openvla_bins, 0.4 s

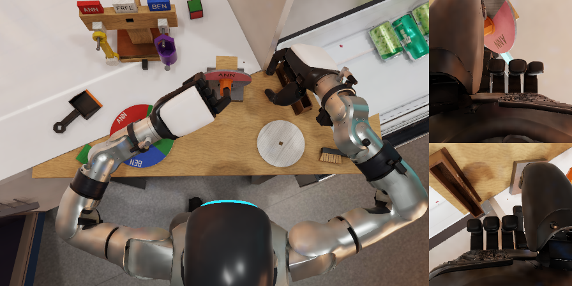R 125 -140 797, -82 5 57, 4 -99 14, 32, tips -65 76 186, -70 126 191, -56 85 122, -74 95 116, -93 101 109. L 2 -104 767, 61 -41 68, -72 6 69, 48, tips -25 -61 199, -26 -130 204, -29 -83 134, -49 -87 131, -70 -93 128. Camera 878, 0 -18 -98

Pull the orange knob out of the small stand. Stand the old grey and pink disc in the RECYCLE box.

106 127 131 128 129 126 75 128 128 128 128 128 128 128 128 128 128 128 128 128 128 128 139 120 140 130 130 126 120 128 128 128 128 128 128 128 128 128 128 128 128 128 128 128
